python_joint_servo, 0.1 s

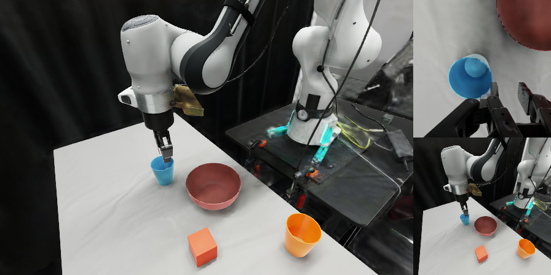R joints -1 17 -6 -122 -6 138 10, 561 -82 157, -3 -7 -100, 19 98 -8, 30. Camera 698 369 528, -43 -70 -56, -84 54 -3
arm.servo_j([-0.012, 0.299, -0.110, -2.126, -0.097, 2.415, 0.171])
arm.gripper.move(0.030)

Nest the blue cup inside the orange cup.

arm.servo_j([-0.004, 0.358, -0.134, -2.087, -0.135, 2.440, 0.227])
arm.gripper.move(0.031)
